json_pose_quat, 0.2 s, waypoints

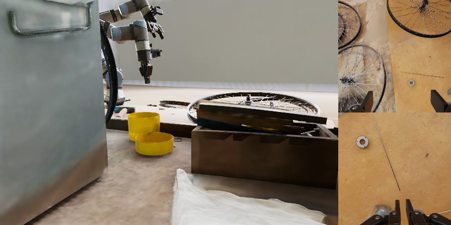R 451 8 183, 11 3 -99, 86 -50 8, 13. L 371 268 450, 49 -1 -87, -4 -100 0, 88. Camera 1226 -1097 251, -49 85 -18, 87 50 -1
{"right": {"position": [0.451, 0.008, 0.183], "rotation": [0.013, 0.864, 0.499, 0.057], "gripper": 0.013}, "left": {"position": [0.371, 0.268, 0.450], "rotation": [0.003, 0.967, -0.018, 0.255], "gripper": 0.088}}

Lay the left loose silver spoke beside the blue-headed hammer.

{"right": {"position": [0.474, 0.090, 0.103], "rotation": [0.015, 0.787, 0.616, 0.000], "gripper": 0.014}}
